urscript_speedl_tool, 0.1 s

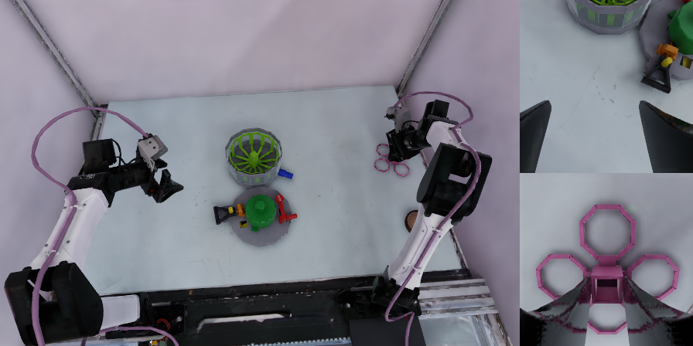R 433 896 572, -25 86 44, 87 0 49, 27. L -250 746 418, 69 50 53, 61 1 -79, 83. Camera 923, -1 87 49, 100 1 0

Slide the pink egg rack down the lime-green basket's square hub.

speedl(in_tool([0.083, -0.051, -0.112, 0.00, -0.02, -0.02]), a=5) # right
rq_move(209) # right
speedl(in_tool([0.000, 0.000, 0.000, 0.00, 0.00, 0.00]), a=5) # left
rq_move(1) # left
